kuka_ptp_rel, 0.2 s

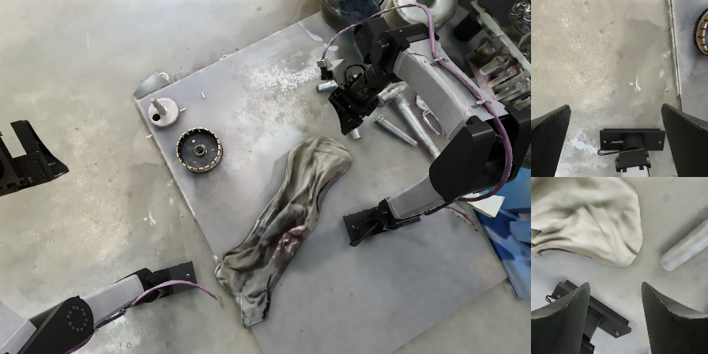R joints 0 100 80 -74 -20 -32, 267 -288 124, -7 34 -94, 51 -80 -33, 49. L joints 11 88 114 -90 5 9, 281 378 309, 45 0 -89, 1 -100 0, 87. Camera 73 -3 784, 18 -5 -98, -27 -96 0

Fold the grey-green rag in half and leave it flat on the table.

R: PTP_REL {A1 0.19, A2 4.66, A3 -0.59, A4 0.85, A5 -1.06, A6 -3.99}
R: GRIP(44.2)
